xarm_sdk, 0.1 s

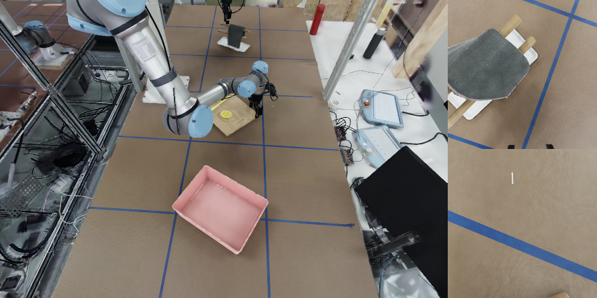R 546 -173 11, 0 -1 -100, 37 -93 1, 87. L 348 432 237, 0 -2 -100, 33 -94 2, 35. Camera 434 -1137 996, -4 57 -82, 100 7 0
right.set_servo_cartesian([545.6, -173.4, 11.0, 179.6, 0.0, 21.8])
right.set_gripper_position(846)
left.set_servo_cartesian([348.0, 432.5, 237.0, 179.1, 0.2, 19.2])
left.set_gripper_position(342)

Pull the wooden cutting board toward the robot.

right.set_servo_cartesian([539.4, -173.8, 10.0, 179.6, 0.2, 21.8])
left.set_servo_cartesian([347.9, 432.2, 236.9, 179.1, 0.2, 19.3])
left.set_gripper_position(348)
